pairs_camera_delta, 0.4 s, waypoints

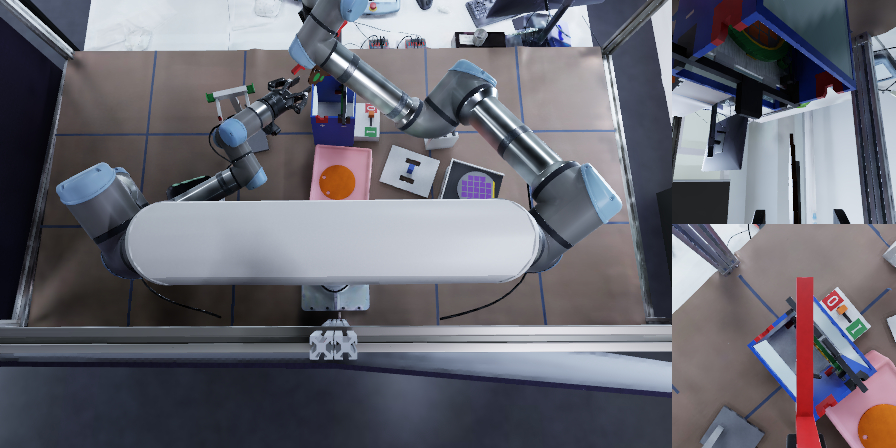R -49 -543 1215, 1 22 98, 74 65 -16, 14. L -108 -450 1323, 64 -62 45, -74 -65 16, 48. Camera 1607, -1 -21 -98

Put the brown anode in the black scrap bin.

R: position x=+0 y=+0 z=+0 grip=-14 | L: position x=+21 y=-18 z=+14 rotation rx=+0.1 ry=+0.1 rz=+0.0 grip=-14
